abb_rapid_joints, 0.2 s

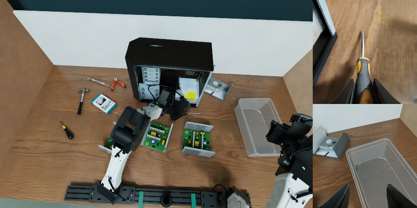R joints -41 55 52 -28 -23 -11, 274 -409 286, 85 -23 -47, -29 -96 -5, 39. L joints -27 132 84 -1 41 36, 429 -86 43, 15 -80 -58, -98 -20 2, 20. Camera 6 48 870, 50 3 -87, 6 -100 0
T_ROB_R: MoveAbsJ [-41.2,54.6,51.8,-28.3,-23.2,-10.6], vmax, fine, tool0;
T_ROB_R: g_MoveTo 38.7;
T_ROB_L: MoveAbsJ [-27.5,132.1,83.5,-1.3,41.2,35.8], vmax, fine, tool0;
T_ROB_L: g_MoveTo 19.8;

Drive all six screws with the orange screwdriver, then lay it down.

T_ROB_R: g_MoveTo 39.3;
T_ROB_L: MoveAbsJ [-26.8,133.9,82.2,0.7,40.7,37.0], vmax, fine, tool0;
T_ROB_L: g_MoveTo 16.9;
